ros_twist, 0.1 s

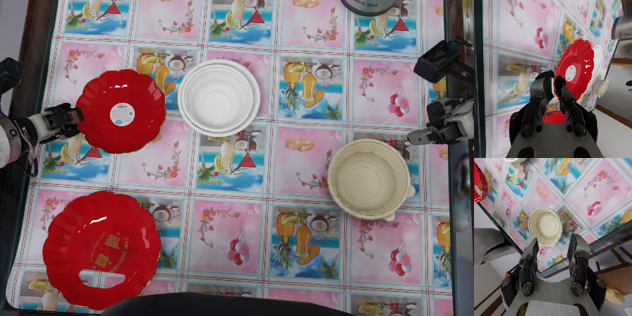R 475 -293 168, 5 52 -85, 67 -65 -36, 59. L 483 294 92, 52 -45 -73, 20 -76 61, 2. Camera 186 -11 1020, 25 2 -97, 7 -100 0

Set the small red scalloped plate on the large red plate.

right_twist: {linear: {x: 0.000, y: 0.000, z: 0.000}, angular: {x: 0.00, y: 0.00, z: 0.00}}
right_gripper: {position: 0.060}
left_twist: {linear: {x: 0.005, y: 0.001, z: 0.004}, angular: {x: 0.00, y: 0.00, z: 0.00}}
left_gripper: {position: 0.000}
